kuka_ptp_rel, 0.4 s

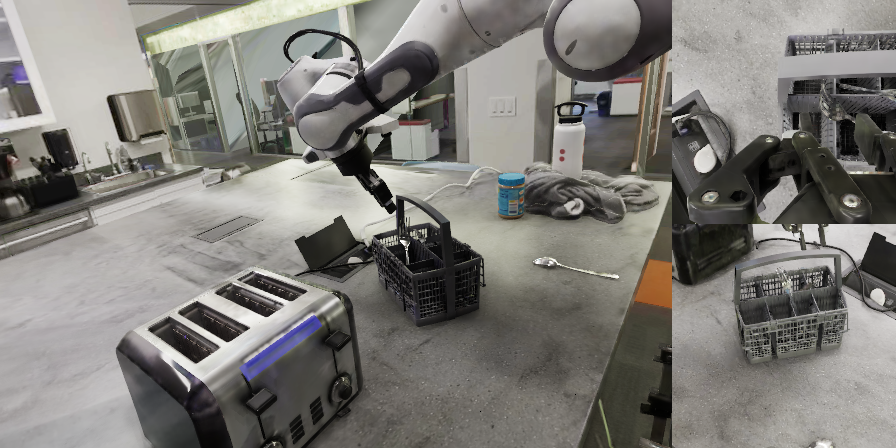R joints 3 51 -11 -60 -20 98 -55, 710 -155 204, -23 -45 -87, -82 57 -8, 37. Camera 229 567 504, 62 -70 -36, -78 -62 -13

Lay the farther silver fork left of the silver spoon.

PTP_REL {A1 -0.06, A2 0.16, A3 0.04, A4 0.28, A5 0.21, A6 -0.21, A7 -0.11}
GRIP(37.9)
